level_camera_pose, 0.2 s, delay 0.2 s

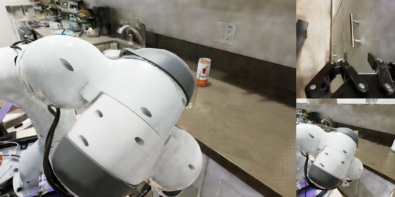R 30 729 560, -11 73 67, 73 -40 55, 51. Camera 438, 0 51 86, 100 0 0
R508682390489573567573460555051

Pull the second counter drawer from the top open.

R506687392488574566572461557050
